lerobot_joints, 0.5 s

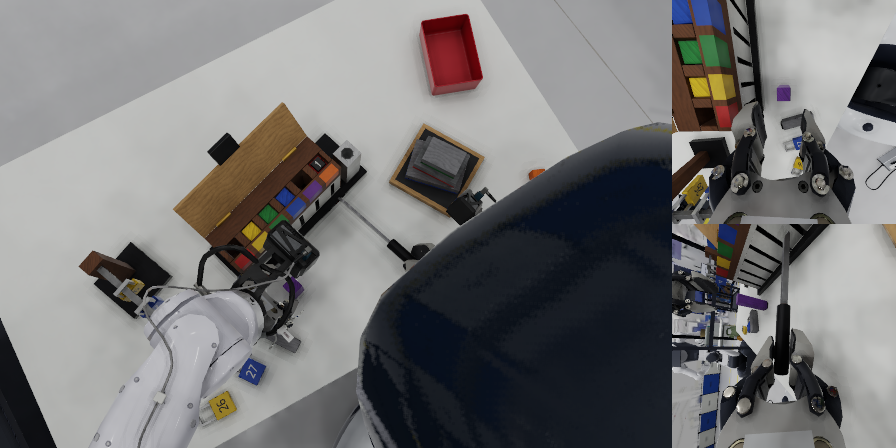R joints -48 -40 5 -89 7 -17 -21, 298 -98 52, 59 72 -37, 14 -54 -83, 18. L joints 12 -42 -6 -101 36 -20 -49, 365 101 128, 10 -40 -91, -97 -24 0, 45. Camera 260 71 1023, 16 -10 -98, -54 -84 0
{"right_j1.pos": -48.4, "right_j2.pos": -40.1, "right_j3.pos": 5.5, "right_j4.pos": -88.6, "right_j5.pos": 6.6, "right_j6.pos": -17.5, "right_j7.pos": -20.8, "right_grip.pos": 17, "left_j1.pos": 11.8, "left_j2.pos": -42.2, "left_j3.pos": -6.2, "left_j4.pos": -101.2, "left_j5.pos": 35.9, "left_j6.pos": -20.5, "left_j7.pos": -48.8, "left_grip.pos": 43}

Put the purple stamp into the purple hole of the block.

{"right_j1.pos": -48.4, "right_j2.pos": -40.1, "right_j3.pos": 5.5, "right_j4.pos": -88.6, "right_j5.pos": 6.6, "right_j6.pos": -17.5, "right_j7.pos": -20.8, "right_grip.pos": 0, "left_j1.pos": 15.4, "left_j2.pos": -48.4, "left_j3.pos": -3.9, "left_j4.pos": -92.7, "left_j5.pos": 41.6, "left_j6.pos": -19.0, "left_j7.pos": -42.8, "left_grip.pos": 39}
